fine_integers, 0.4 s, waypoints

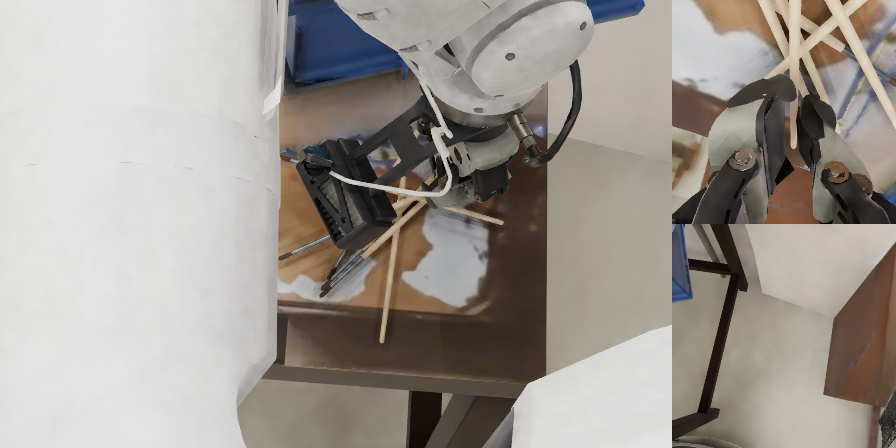R 455 -237 298, 81 13 -57, 17 -99 1, 120. L 390 91 25, 2 -4 -100, 86 50 0, 2. Camera -16 200 845, 40 -3 -92, 7 -100 6
45534,-23681,29761,-27176,-2373,-14172,12020,38994,9128,2466,15490,26915,-369,239

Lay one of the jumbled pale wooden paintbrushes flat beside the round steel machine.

45534,-23682,29761,-27176,-2373,-14172,12020,38897,9623,2852,15276,27061,-366,0
